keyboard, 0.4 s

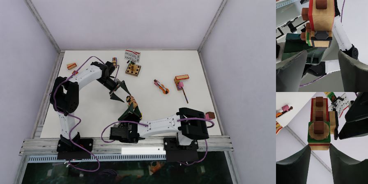R -10 760 328, -9 43 90, -72 -65 24, 31. L -53 752 381, 77 47 -43, 64 -52 57, 53. Camera 928, 2 88 48, 100 -2 0

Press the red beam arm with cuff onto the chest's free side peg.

R> d1 x31 L> a32 r10 w14 i8 e3 j3
